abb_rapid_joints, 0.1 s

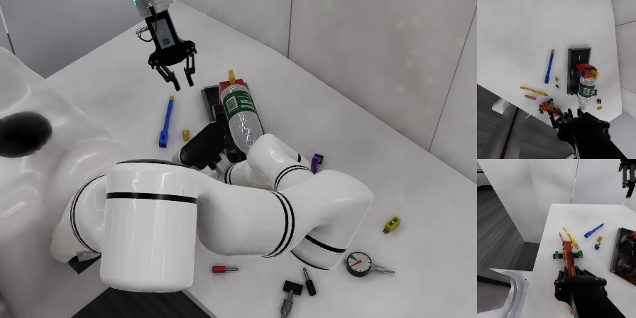R joints 51 106 -149 -60 -77 -38 109, 272 71 31, -7 63 -77, 99 11 1, 26. L joints -54 -73 126 46 66 82 123, 387 186 182, -6 -51 -86, 80 -54 27, 14. Camera -194 -531 1012, 47 46 -75, 70 -71 0
T_ROB_R: MoveAbsJ [50.8,105.9,-148.9,-60.1,-76.7,-37.7,109.2], vmax, fine, tool0;
T_ROB_R: g_MoveTo 25.8;
T_ROB_L: MoveAbsJ [-54.2,-72.8,126.0,46.3,66.4,81.8,122.5], vmax, fine, tool0;
T_ROB_L: g_MoveTo 14.3;

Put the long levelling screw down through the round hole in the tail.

T_ROB_R: MoveAbsJ [50.5,102.8,-149.1,-63.8,-77.0,-38.0,111.3], vmax, fine, tool0;
T_ROB_R: g_MoveTo 24.7;
T_ROB_L: g_MoveTo 14.4;
